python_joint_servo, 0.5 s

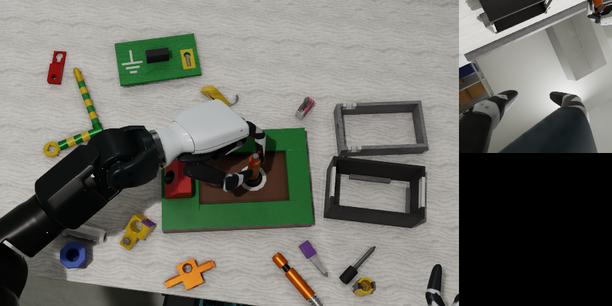R joints 8 -68 2 -34 -106 4 -27, 353 -263 227, 94 30 -15, -21 88 43, 38, tips -6 63 201, 1 116 198, -12 80 139, -35 88 135, -57 99 133. L joints -58 29 -45 13 8 -8 -28, 492 -1 110, -33 -62 -71, 85 -52 6, 16, tips -15 90 186, -7 160 172, 5 111 123, 28 117 119, 51 127 115. Camera 196 -3 1006, 33 5 -94, 14 -99 0
right.servo_j([0.140, -1.183, 0.038, -0.597, -1.844, 0.074, -0.474])
right.gripper.move(0.038)
right.move_thumb(-0.006, 0.063, 0.201)
right.move_index(0.001, 0.116, 0.198)
right.move_middle(-0.012, 0.080, 0.139)
right.move_ring(-0.035, 0.088, 0.135)
right.move_little(-0.057, 0.099, 0.133)
left.servo_j([-1.012, 0.512, -0.786, 0.224, 0.143, -0.142, -0.495])
left.gripper.move(0.016)
left.move_thumb(-0.015, 0.090, 0.186)
left.move_index(-0.007, 0.160, 0.172)
left.move_middle(0.005, 0.111, 0.123)
left.move_ring(0.028, 0.117, 0.119)
left.move_little(0.051, 0.127, 0.115)

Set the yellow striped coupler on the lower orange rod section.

right.gripper.move(0.044)
right.move_index(0.000, 0.116, 0.198)
left.servo_j([-0.998, 0.501, -0.792, 0.247, 0.152, -0.163, -0.481])
left.gripper.move(0.000)
left.move_index(-0.007, 0.159, 0.172)
